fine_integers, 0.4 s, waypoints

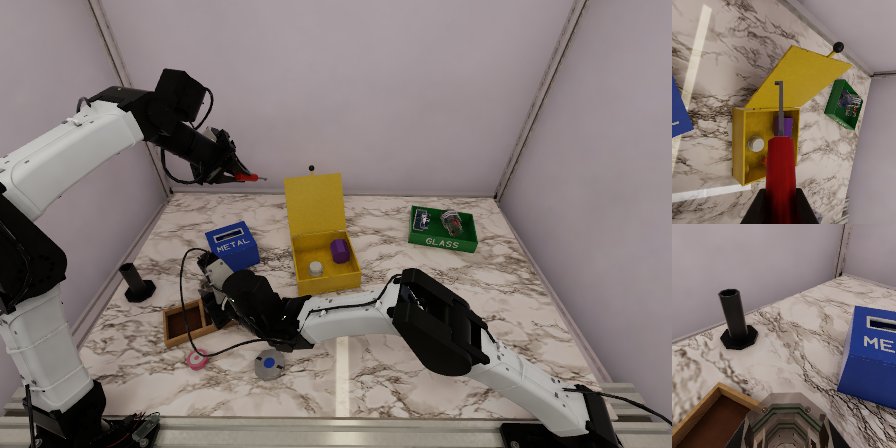R 266 263 94, 59 77 -24, 79 -61 -1, 40. L 421 197 282, 43 -52 -74, 22 -73 65, 18. Camera -163 4 643, 76 -1 -65, 0 -100 2
26564,26297,9386,-19002,-9272,-14852,3994,42125,19714,28166,24023,4767,4552,1793

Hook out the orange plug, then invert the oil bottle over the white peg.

26277,25998,6693,-19274,-9568,-14571,5572,42053,19757,28166,24033,4800,4549,0
